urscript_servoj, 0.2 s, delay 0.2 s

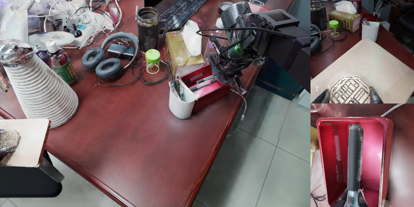R joints 15 121 112 -59 2 79, 482 -172 125, 36 8 -93, -83 -44 -36, 9. L joints 40 65 52 -79 74 93, 229 280 221, 61 -74 -28, -77 -64 1, 41. Camera 70 -2 587, 56 1 -83, 1 -100 0
servoj([0.2557, 2.1049, 1.9544, -1.0314, 0.0272, 1.3738]) # right
rq_move(229) # right
servoj([0.7002, 1.1378, 0.9089, -1.3747, 1.2859, 1.6154]) # left
rq_move(137) # left

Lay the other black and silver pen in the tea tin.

servoj([0.2797, 2.3585, 2.3268, -1.2503, 0.0611, 1.3769]) # right
rq_move(255) # right
rq_move(255) # left
